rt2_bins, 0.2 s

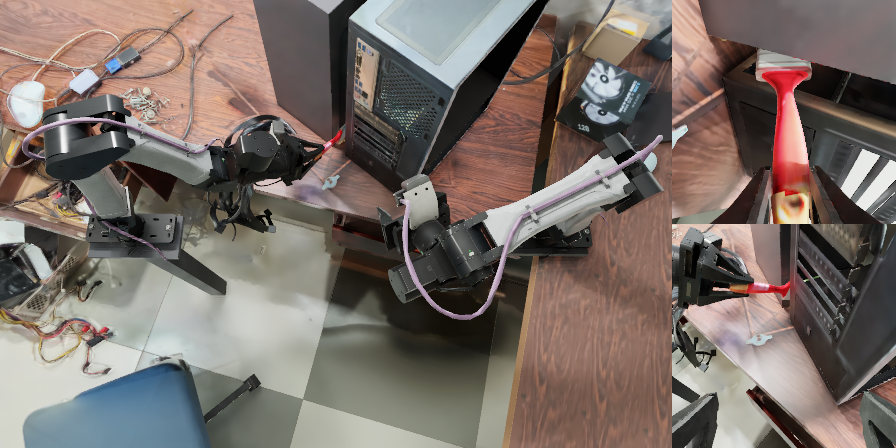R -5 -117 222, 77 39 -51, 45 -89 0, 74. L 159 47 107, 46 -78 -42, 37 -26 89, 19. Camera -287 -6 979, 30 1 -95, 1 -100 -1

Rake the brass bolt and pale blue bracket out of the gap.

0 128 128 128 128 128 128 41 125 131 124 130 129 128 255
